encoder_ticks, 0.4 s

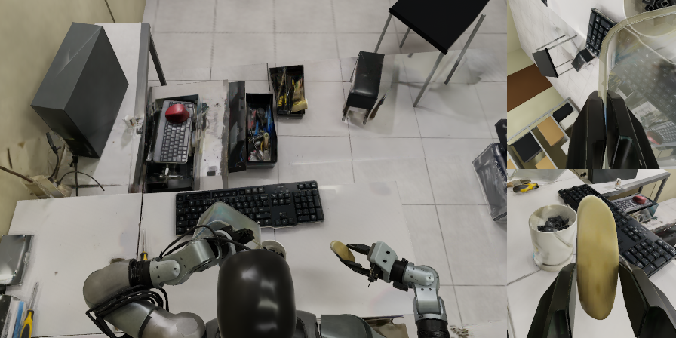R joints 24 -58 -25 -11 45 -7 69, 187 -215 184, 47 79 -38, 86 -51 1, 31. L joints -74 75 -49 -55 10 19 -56, 230 18 244, 43 -58 -70, -19 69 -69, 2. Camera -33 19 1085, 45 -2 -89, -5 -100 0
2325,1393,1768,1921,2561,1968,2827,31,1203,2905,1487,1425,2156,2266,1411,2

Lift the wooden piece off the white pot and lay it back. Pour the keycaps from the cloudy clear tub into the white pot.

2316,1350,1785,1864,2529,2007,2783,0,1287,2987,1556,1429,2046,2304,1481,0
